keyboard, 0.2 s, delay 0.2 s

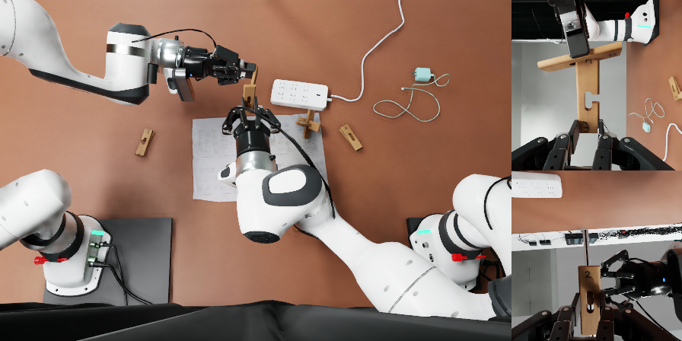R -7 779 445, -7 23 97, -100 -5 -6, 27. L -4 788 541, 99 0 -16, 0 100 -1, 27. Camera 1102, 1 94 33, 100 -1 0

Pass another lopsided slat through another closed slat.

R> f1 e4 l1 x27 L> x27
